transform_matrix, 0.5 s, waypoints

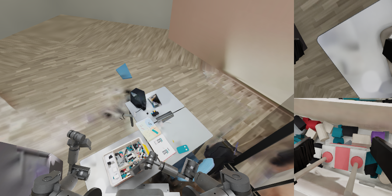R 295 96 70, 21 46 -86, 64 -73 -23, 65. L 419 539 212, 1 0 -100, 2 -100 0, 96. Camera -51 -19 1431, 66 -1 -75, -1 -100 1
right matrix: 0.736 0.644 0.206 0.295 0.509 -0.728 0.459 0.096 0.445 -0.233 -0.864 0.070; gripper: 0.065
left matrix: 1.000 0.022 0.011 0.419 0.022 -1.000 0.005 0.539 0.011 -0.004 -1.000 0.212; gripper: 0.096

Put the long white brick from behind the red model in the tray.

right matrix: 0.728 0.626 0.278 0.304 0.481 -0.756 0.443 0.088 0.488 -0.189 -0.852 0.182; gripper: 0.063
